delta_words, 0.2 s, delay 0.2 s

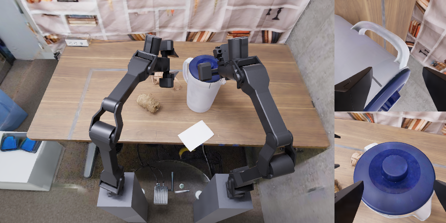R 194 579 574, -19 62 76, 97 -1 24, 80. L 46 638 645, 63 54 56, -2 -71 71, 57. Camera 913, 1 84 53, 100 -1 0

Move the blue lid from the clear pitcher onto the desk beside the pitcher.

R left 2 down 5 away 9 tipaway 0 close 5 L right 7 down 2 away 9 tipaway 0
